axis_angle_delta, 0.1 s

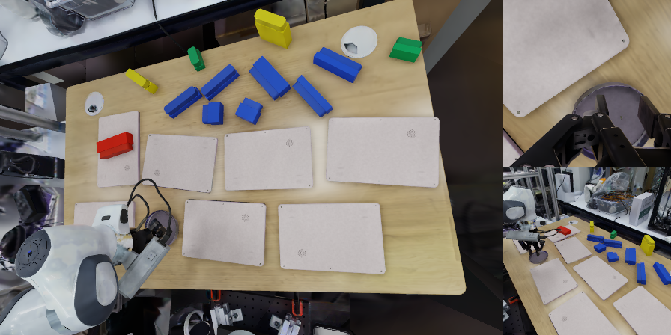R 297 244 78, -13 4 -99, -82 55 13, 36. Camera 459 -199 700, 9 28 -95, 7 -96 -28

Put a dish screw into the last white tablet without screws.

position: 0.1 4.0 -2.3; rotation: -0.17 -0.47 0.86 11.4; gripper: 3.6
